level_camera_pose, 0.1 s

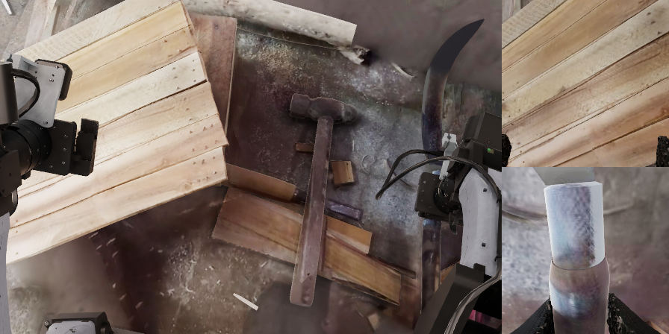R 317 1006 210, 1 100 -2, 97 -2 -24, 33. L -254 737 264, 7 86 51, 98 3 -19, 94. Camera 1049, 0 96 28, 100 0 0
R579751303501600498597498476033 L437684316507586551598503481094

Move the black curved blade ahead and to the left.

R576747312500600500599500487000
